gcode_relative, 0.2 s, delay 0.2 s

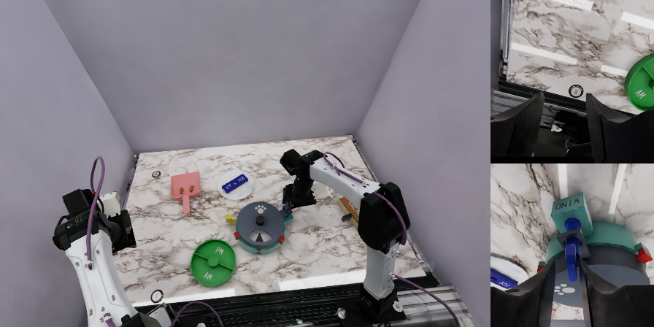R 342 -114 102, 1 -2 -100, -100 -3 -1, 27. L 204 415 207, 40 12 -91, 29 -96 0, 47. Camera -100 73 882, 65 -4 -76, -9 -100 -2

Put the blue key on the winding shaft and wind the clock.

T1 G91 G1 X-6.4 Y-14.8 Z28.2 A-1.3 B-0.5 C4.6 S27.1
T2 G91 G1 X0.0 Y0.0 Z0.0 A0.0 B0.0 C0.0 S47.6
